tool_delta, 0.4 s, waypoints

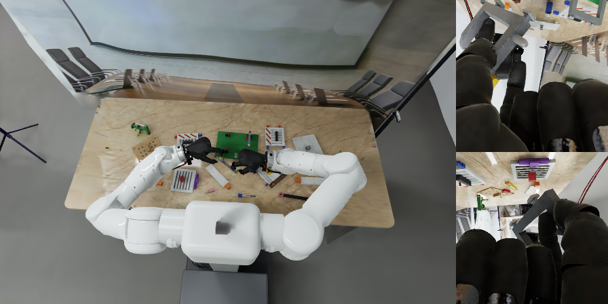R 22 1135 506, -63 55 -54, 77 35 -54, 8, tips 15 -136 182, 14 -154 182, -3 -130 114, 11 -124 105, 25 -126 96. L -52 1087 546, 72 58 -37, 63 -34 69, 26, tips -16 139 201, -14 163 188, -25 138 99, -4 131 97, 12 130 94. Camera 1308, -1 88 47, 100 1 0

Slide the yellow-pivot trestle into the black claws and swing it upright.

R500500500500500500492t500500500i500500500 L495501515500499501493t502502499i501498499
